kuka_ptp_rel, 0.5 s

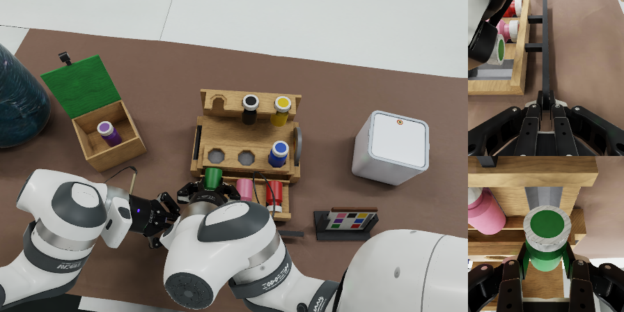R joints 24 19 36 -120 -83 134 -63, 426 99 89, 71 5 -70, -6 100 1, 42. L joints -41 -13 15 -163 -85 141 138, 322 150 39, 4 -74 -67, -100 -6 0, 11. Camera 181 24 777, 42 4 -91, 13 -99 1

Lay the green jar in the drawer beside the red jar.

R: PTP_REL {A1 0.04, A2 -0.01, A3 -0.01, A4 -0.08, A5 -0.02, A6 0.00, A7 0.08}
R: GRIP(2.4)
L: GRIP(0.0)
